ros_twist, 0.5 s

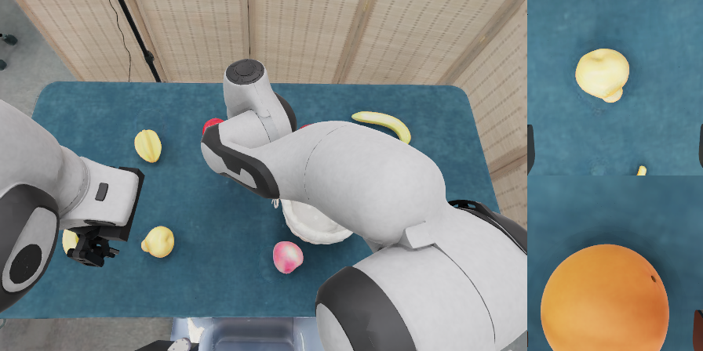R 602 45 71, 0 -1 -100, -94 -35 1, 85. L 332 240 317, -2 0 -100, -100 3 2, 85. Camera 236 -2 840, 36 0 -93, 7 -100 2

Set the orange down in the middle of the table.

right_twist: {linear: {x: 0.000, y: -0.002, z: -0.048}, angular: {x: 0.00, y: 0.00, z: 0.00}}
right_gripper: {position: 0.085}
left_twist: {linear: {x: 0.000, y: 0.000, z: 0.000}, angular: {x: 0.00, y: 0.00, z: 0.00}}
left_gripper: {position: 0.085}
